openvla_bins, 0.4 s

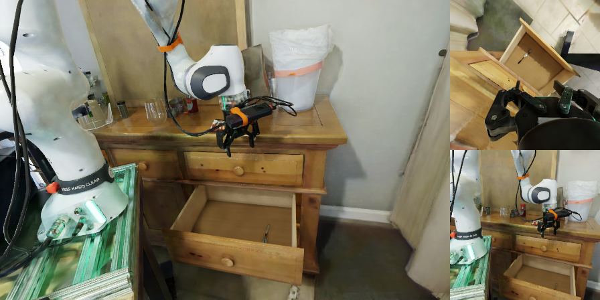R 56 6 768, 16 85 51, -90 34 -28, 87. Camera 354, -11 -87 -47

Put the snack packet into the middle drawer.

110 75 127 121 93 101 254
